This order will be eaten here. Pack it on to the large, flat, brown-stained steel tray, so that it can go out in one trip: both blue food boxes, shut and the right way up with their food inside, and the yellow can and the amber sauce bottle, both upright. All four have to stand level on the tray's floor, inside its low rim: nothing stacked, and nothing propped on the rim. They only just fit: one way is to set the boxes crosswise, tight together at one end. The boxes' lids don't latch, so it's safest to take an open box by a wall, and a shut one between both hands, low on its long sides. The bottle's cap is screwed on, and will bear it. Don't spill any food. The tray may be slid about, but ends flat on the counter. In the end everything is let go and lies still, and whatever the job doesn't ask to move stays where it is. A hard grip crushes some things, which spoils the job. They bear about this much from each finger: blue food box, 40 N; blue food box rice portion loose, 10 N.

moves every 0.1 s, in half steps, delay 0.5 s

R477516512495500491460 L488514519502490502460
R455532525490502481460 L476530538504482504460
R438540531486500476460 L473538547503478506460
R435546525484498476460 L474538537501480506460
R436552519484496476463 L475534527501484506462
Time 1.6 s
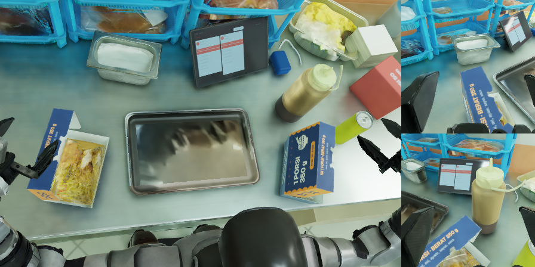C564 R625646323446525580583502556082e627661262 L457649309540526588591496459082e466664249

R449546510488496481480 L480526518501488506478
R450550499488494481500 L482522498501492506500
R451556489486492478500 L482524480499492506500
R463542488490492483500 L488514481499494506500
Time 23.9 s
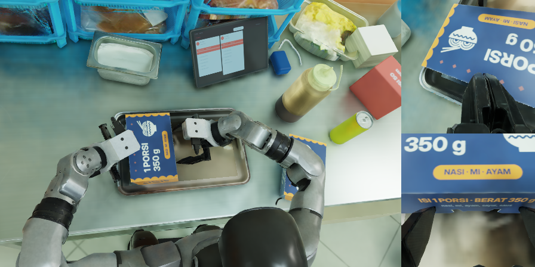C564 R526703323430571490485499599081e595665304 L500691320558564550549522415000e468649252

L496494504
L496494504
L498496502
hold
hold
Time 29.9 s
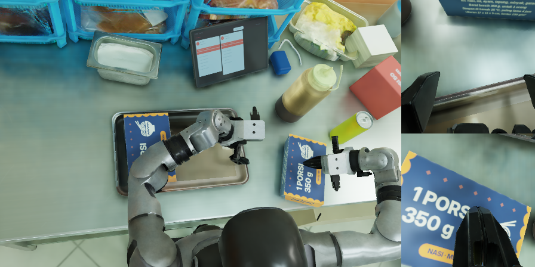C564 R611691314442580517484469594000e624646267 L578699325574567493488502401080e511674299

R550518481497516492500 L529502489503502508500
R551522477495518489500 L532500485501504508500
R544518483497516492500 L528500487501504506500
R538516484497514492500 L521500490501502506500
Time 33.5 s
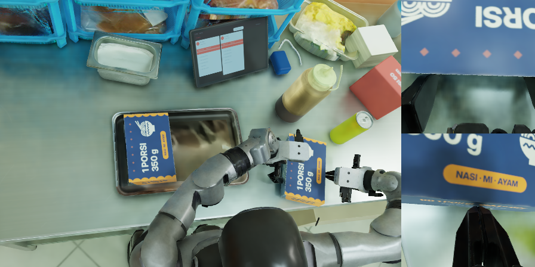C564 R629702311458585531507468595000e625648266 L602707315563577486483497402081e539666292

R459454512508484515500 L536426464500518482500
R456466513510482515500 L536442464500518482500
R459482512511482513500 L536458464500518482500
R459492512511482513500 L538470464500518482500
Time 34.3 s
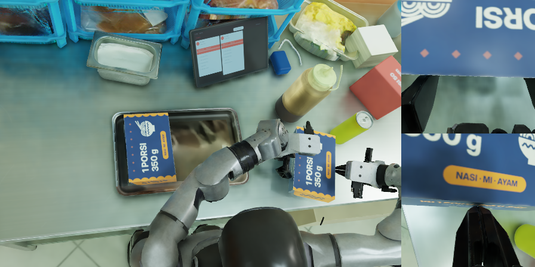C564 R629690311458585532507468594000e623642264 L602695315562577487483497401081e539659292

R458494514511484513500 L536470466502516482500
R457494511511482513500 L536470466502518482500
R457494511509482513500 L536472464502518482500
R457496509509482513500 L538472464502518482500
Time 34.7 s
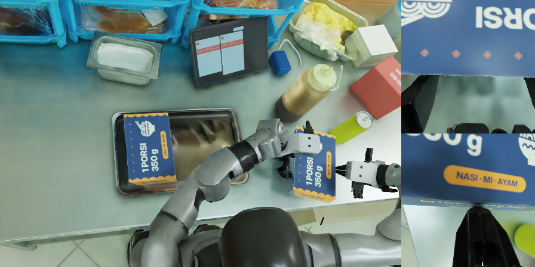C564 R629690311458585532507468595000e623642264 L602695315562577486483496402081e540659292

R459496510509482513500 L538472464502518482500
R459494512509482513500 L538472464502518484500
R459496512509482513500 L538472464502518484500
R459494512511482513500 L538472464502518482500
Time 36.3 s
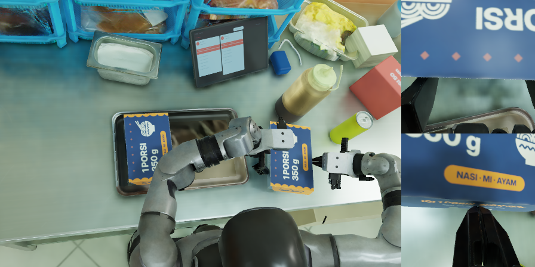C564 R611690316454584528499468595000e622639263 L584696318563577492493496400081e520668300

R391484506507468511500 L479460492508508481500
R385484504505466509500 L472460495510506481500
R393484502505468511500 L480460496510506483500
R393486500503468508500 L478460500512506483500
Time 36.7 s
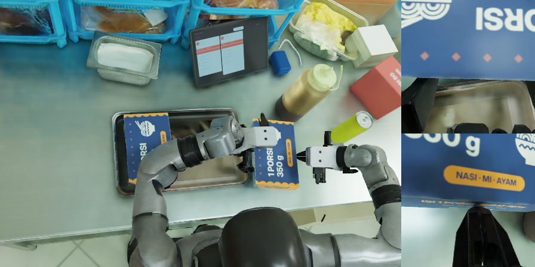C564 R599691320452584524493469595000e623641265 L572696320563578497500496400081e511670300

R389486500503466508500 L474462499512506481500
R394488498505466509500 L476460501512506481500
R396492495503468506500 L480462502512508481500
R394494494503468506500 L475464503514508481500
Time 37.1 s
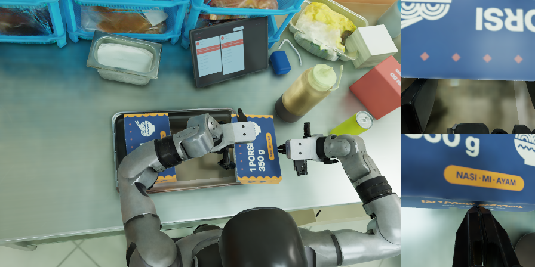C564 R587691323450584521487469594000e624647271 L561697321562578501507495400081e501672298

R405496490501468506500e472538557 L485462504514508481500
R421504487503472506500e475536544 L504472502516512482500
R427510488503474508500 L510480503516514482500
R431504486505474511500 L516476504516514482500
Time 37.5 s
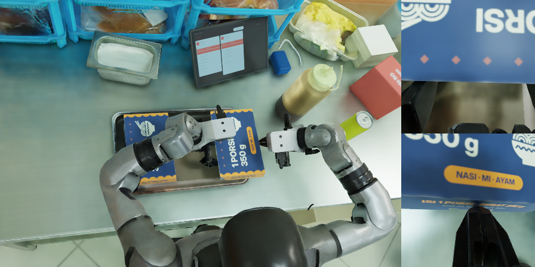C564 R576690326448584517481469593000e622653279 L550697322562578504514495401081e492673294

R439506483505476511500 L526480505516516484500
R448508482505476511500 L534482504516516482500
R446510482505476511500 L532488503516516484500
R448500480505476511500 L534480500516516484500
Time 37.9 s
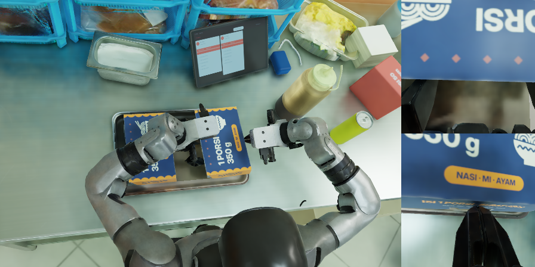C564 R568693328448585513476471592000e619658285 L541700323562578506518493402081e487674291

R448494480507476513500 L536478500516516484500
R448494480507476513500 L538478500514516483500
R448494480507476513500 L536480500514516485500
R448494482507478513500 L536480500512514485500
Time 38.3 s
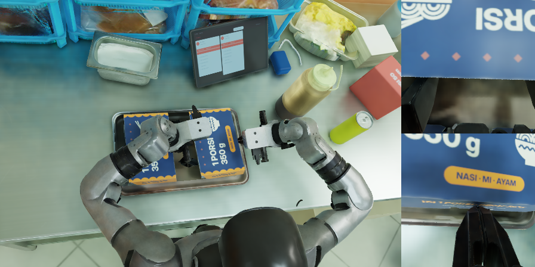C564 R566698328449585512475472593000e618660287 L540704323563577506518493402081e485676289

R446494480506476515500 L537484496512514485500
R446490480506476515500 L537482496510514485500
R446488480506476515500 L537482496510514485500
R446486478505476513500 L537482494507514487500
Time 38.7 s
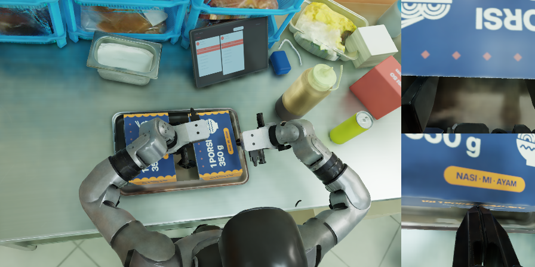C564 R566700328449585512475472593000e618661287 L540706323563577507517495402081e484678288

R446486478505476513500 L537482494507514487500
R446488478505476513500 L537482494507514487500
R446486478505476513500 L537482494507514487500
R446486478505476513500 L537482494507514487500
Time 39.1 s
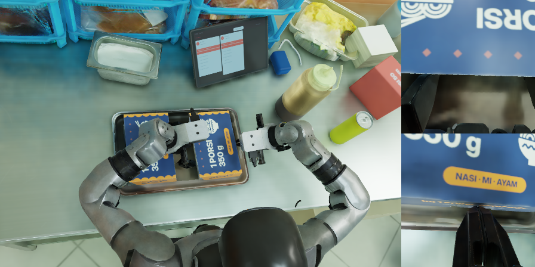C564 R566701328449585513475471592000e618662287 L540706324564577508517496402081e484678287

R446486478504476515500 L537482492507514487500
R446486478502478514500 L537482492507514487500
R464492484503482510500 L523484494507510489500
R481498490503486506500 L510488499505506490500
R494500497504490502500 L500488500505504494500
R508504503504494498500 L488490501502500496500
R507502507504496498500 L478468502500498498500
R504498515506498499500 L470448501
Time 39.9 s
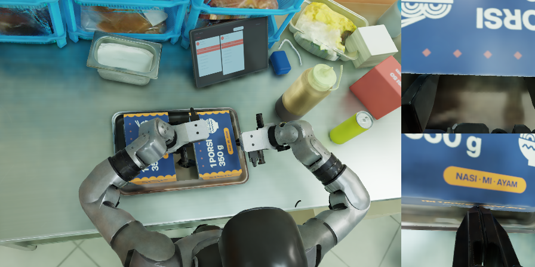C564 R566701329449585513475471592000e618662287 L540706324564577508517497401081e484678287

R500492518508498499500 L462434496498492504500
R496492518506496499500 L463430490497492508500
R493490513508496501500 L458438479494486517500
R493488511508496501500 L452452475491482527500
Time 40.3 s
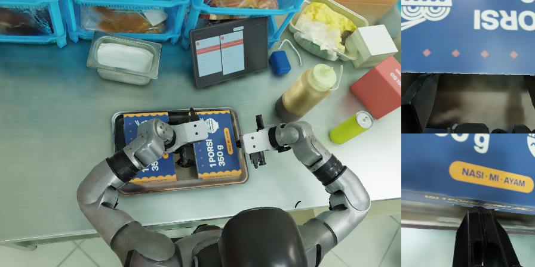C564 R568703327448585510472472592000e618663286 L539704324565575509515499401081e483676287

R491488507508496501500 L434474477489478531500
R491486507508496501500 L419492483487478531500
R491486507508496501500 L431504488487484523500
R491488507508496501500 L432508495492488515500
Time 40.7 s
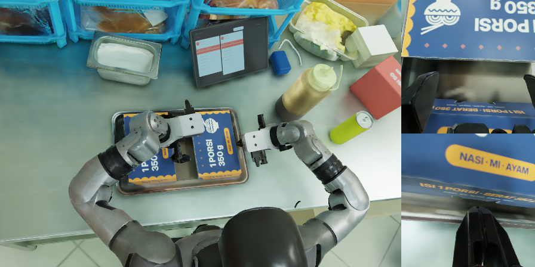C564 R569704329449585511473472592000e618663287 L532692323560579512518501402081e480668287

R493488507506498501500 L426512498495490511500
R493490505 L415512501497490510500e469478450
R496494504 L422518500e472484447
L422524498498498496500
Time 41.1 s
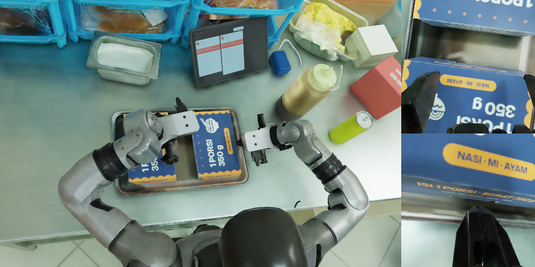C564 R569704329449585511473472592000e618663287 L521688319543589512528500404081e476659284

L430524498501502492500
L451512503503502494500
L463506504505504490500
L464510502505502489500
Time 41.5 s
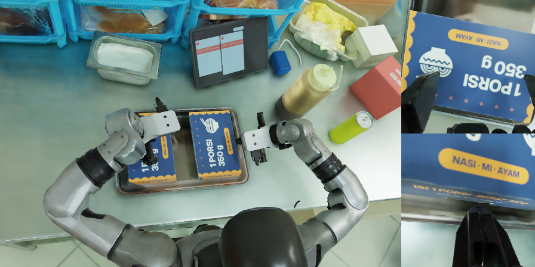C564 R568703330448585512472470591000e617663287 L509690319536592512532500405081e472656278

L460512502505500489500
L469506505507502489500
L473504505505500490500
L475502503505500492500
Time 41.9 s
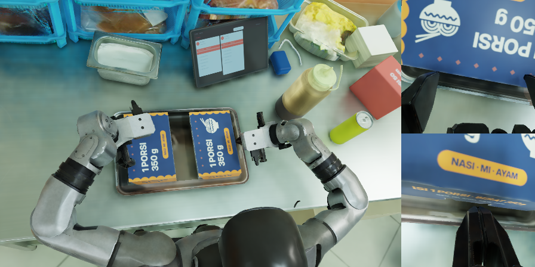C564 R568703330448585513472469591000e617663287 L498694318539592511529499404081e469656270

L478500502503498494500
L478502502503498494500
L478502502503498494500
L478502502503498494500e499492494
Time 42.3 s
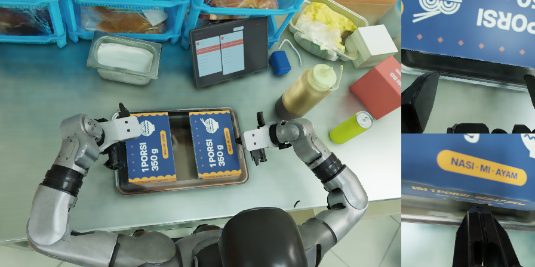C564 R568703330448585513472469591000e617663287 L493698317544589511527498404081e468657267

L482498500e499490494
L486502498
L490502499500494498500
L492500501500494498500
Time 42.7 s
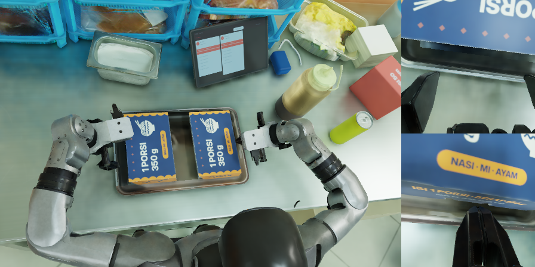C564 R568703330448585513472469591000e617663287 L490699317547588511525499403081e468657266

L492498501
L494498501
L494498501
hold
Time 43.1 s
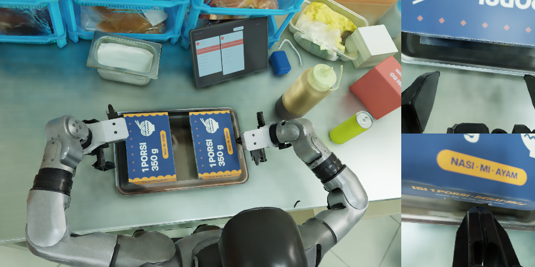C564 R568703330448585513472469591000e617663287 L489699317548587511524499403081e468656266

hold
hold
hold
hold
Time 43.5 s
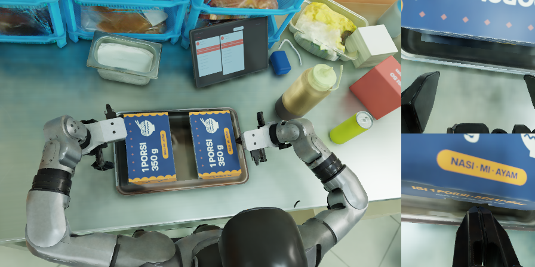C564 R568703330448585513472469591000e617663287 L488699317548587511525499403081e468656266

hold
R498500498 L500524500500506502500
R496500498 L500548500500510500500
R488502497 L508552503500516502500
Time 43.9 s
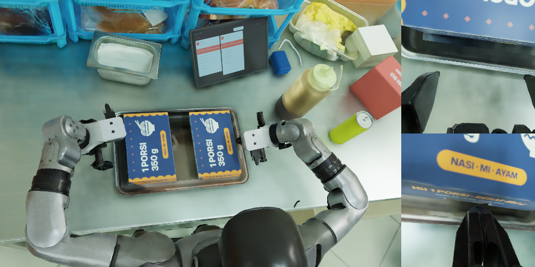C564 R568703330448585513472469591000e617663287 L488698317549587512526499403081e468657266

R480500496 L514542504502518502500
R474502495 L528522505502514502500
R471502493 L542518507500510502500
R465502490500496500500 L556518506
R467504488 L564518505498506498500
R500500500500500500500 L500500500500500500500
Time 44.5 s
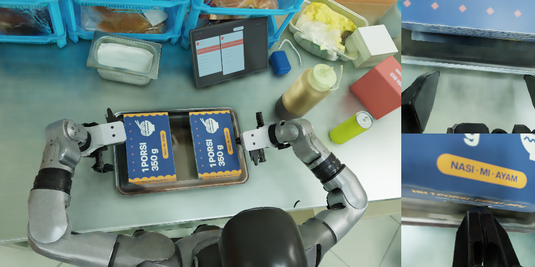C564 R567703330448585513473469591000e617663288 L489704317550586508519498402081e468659267

R500500500 L500500500500500500500
L488504497
hold
hold
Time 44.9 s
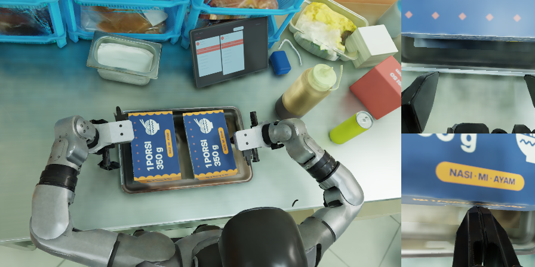C564 R562702330448585514473469591000e616664289 L493704319549587510518501402081e468659269

hold
R496502500 L502508498498502498500
R494504499 L502518496499502494500
R494504497 L505518494
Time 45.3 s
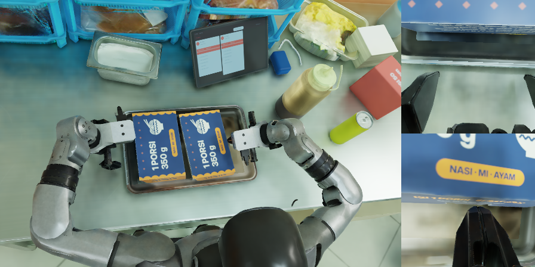C564 R562702330449585514473469591000e615664290 L493704320549586510518501402081e468660269

R494504497 L508512497498500496500
R494504495 L514504502
R492504495 L516504502
R485502492 L522502502
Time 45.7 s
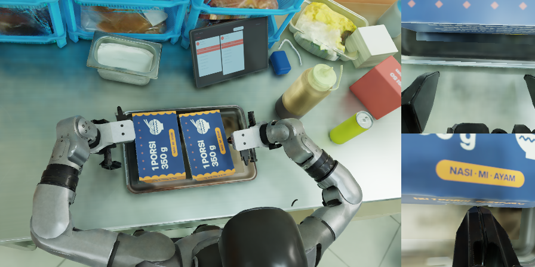C564 R561702330448584514473469591000e615664290 L493705319550586509518500402081e468660269

R479502492500494502500 L528498503500502498500
R473504489500494502500 L532498503500504496500
R473504487500494502500 L538496504503508494500
R467502484498492504500 L538494506505508492500
